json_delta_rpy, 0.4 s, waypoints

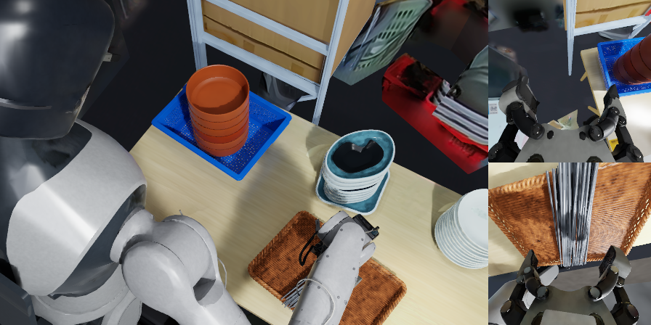R 263 -476 117, 7 -2 -100, -32 -95 -1, 121. L 461 350 264, 80 -22 -56, -25 -97 2, 121. Camera -134 -463 1277, 41 25 -88, 52 -85 0

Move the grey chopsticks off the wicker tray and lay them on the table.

{"right": {"position": {"x": 6.6, "y": -6.0, "z": -47.3}, "rotation": {"roll": -0.1, "pitch": 0.1, "yaw": 0.5}}}
